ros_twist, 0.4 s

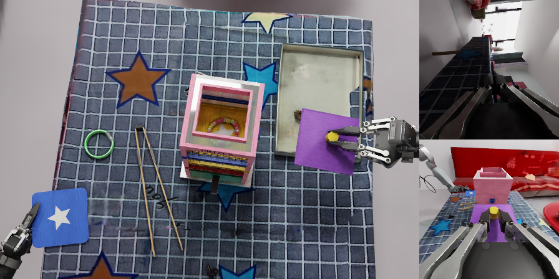R 398 -220 264, 15 92 -36, 99 -15 3, 20. L 274 415 4, 93 -36 -1, 0 -1 100, 4. Camera 137 3 1155, 27 1 -96, 4 -100 0

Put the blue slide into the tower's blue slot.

right_twist: {linear: {x: 0.034, y: -0.007, z: 0.052}, angular: {x: -0.06, y: 0.05, z: 0.05}}
right_gripper: {position: 0.000}
left_twist: {linear: {x: 0.000, y: 0.001, z: 0.000}, angular: {x: 0.00, y: 0.00, z: 0.00}}
left_gripper: {position: 0.000}
